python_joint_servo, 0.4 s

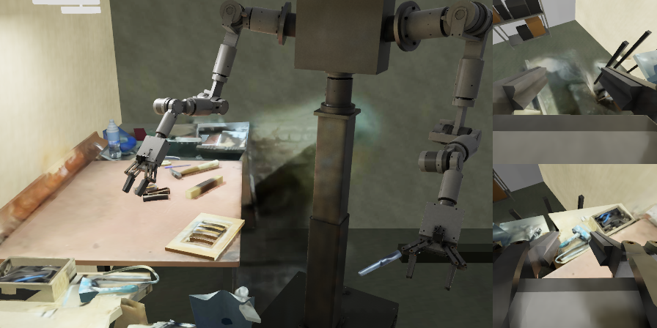R joints 107 -84 -64 -81 13 55 -8, 733 -457 263, 71 0 -70, -1 -100 -1, 48. L joints 78 96 -99 -81 11 44 -17, 694 485 219, 74 0 -67, 2 -100 2, 74. Torso joints 440. Base. Head -17 60. Camera 1685 572 852, -80 -49 -34, -52 85 0
right.servo_j([1.868, -1.461, -1.117, -1.411, 0.230, 0.962, -0.147])
right.gripper.move(0.048)
left.servo_j([1.364, 1.670, -1.719, -1.409, 0.185, 0.760, -0.302])
left.gripper.move(0.074)
torso.move(0.440)
base.move(0.000, 0.000, 0.000)
head.move(-0.299, 1.048)

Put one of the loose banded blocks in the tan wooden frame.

right.servo_j([1.743, -1.435, -1.060, -1.544, 0.279, 1.125, -0.131])
right.gripper.move(0.045)
base.move(0.000, 0.000, 0.001)
head.move(-0.298, 1.047)
